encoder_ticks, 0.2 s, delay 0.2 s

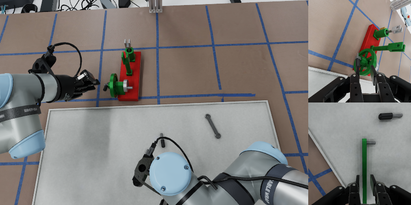R joints 129 -89 133 -131 -92 -24, 209 -39 64, -4 -7 -100, 90 -44 0, 25. L joints -77 -98 -133 -14 57 -22, 542 215 138, 47 -45 -76, 31 -73 62, 26. Camera 176 -4 792, 41 2 -91, -2 -100 -4
3520,1039,3562,559,1001,1773,25,1175,936,538,1890,2694,1794,26

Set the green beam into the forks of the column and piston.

3518,1061,3576,522,1000,1771,26,1175,936,538,1890,2694,1794,25
